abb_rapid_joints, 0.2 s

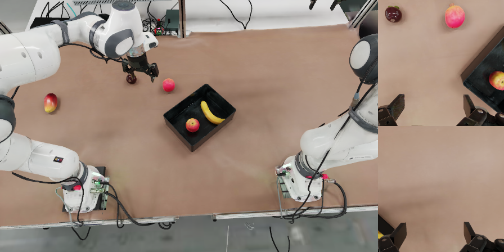R joints -7 6 0 -82 2 87 -2, 579 -588 472, -5 2 -100, -6 -100 -2, 84. L joints -16 -10 -26 -125 -3 115 -27, 370 199 311, -1 3 -100, -20 -98 -3, 84. Camera -249 9 1076, 44 -1 -90, -4 -100 -1
T_ROB_R: MoveAbsJ [-7.2,6.1,-0.5,-82.4,1.7,87.0,-1.8], vmax, fine, tool0;
T_ROB_R: g_MoveTo 83.7;
T_ROB_L: MoveAbsJ [-15.7,-10.1,-26.3,-124.7,-2.9,115.0,-27.2], vmax, fine, tool0;
T_ROB_L: g_MoveTo 84.4;

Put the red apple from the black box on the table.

T_ROB_L: MoveAbsJ [-19.4,-1.3,-32.0,-122.8,0.0,121.6,-33.7], vmax, fine, tool0;
